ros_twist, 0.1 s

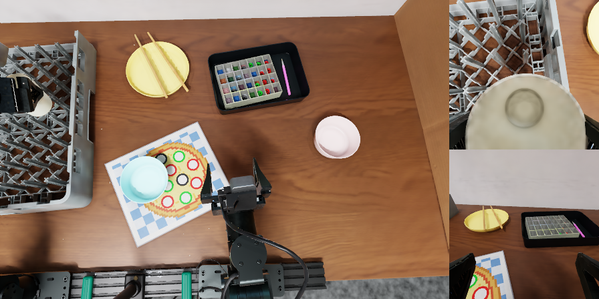R 243 -231 168, 99 10 -12, 10 -99 1, 91. L 422 220 180, 50 -3 -86, -6 -100 1, 73. Camera 135 -204 699, 27 -3 -96, -4 -100 2

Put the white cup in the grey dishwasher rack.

right_twist: {linear: {x: 0.000, y: 0.000, z: 0.000}, angular: {x: 0.00, y: 0.00, z: 0.00}}
right_gripper: {position: 0.091}
left_twist: {linear: {x: 0.004, y: 0.011, z: -0.028}, angular: {x: 0.01, y: 0.00, z: 0.03}}
left_gripper: {position: 0.063}
